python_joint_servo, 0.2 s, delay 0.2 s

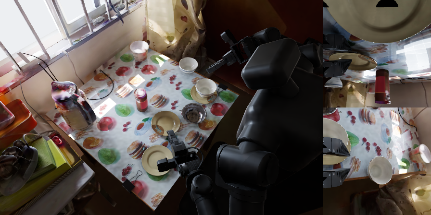R joints 40 -48 -42 -142 -115 56 -49, 339 -323 120, 57 15 -81, -5 -97 -22, 30. L joints 35 46 -21 -134 107 -8 17, 326 94 28, 68 -56 -47, 37 -30 88, 20. Camera 70 529 996, 32 -46 -82, -82 -57 0
right.servo_j([0.693, -0.830, -0.738, -2.481, -2.012, 0.969, -0.855])
right.gripper.move(0.030)
left.servo_j([0.608, 0.798, -0.372, -2.344, 1.863, -0.135, 0.298])
left.gripper.move(0.020)

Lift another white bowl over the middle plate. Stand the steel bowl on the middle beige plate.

right.servo_j([0.608, -0.881, -0.657, -2.358, -1.946, 0.911, -0.818])
right.gripper.move(0.031)
left.servo_j([0.768, 0.917, -0.277, -2.458, 1.861, -0.169, 0.278])
left.gripper.move(0.021)
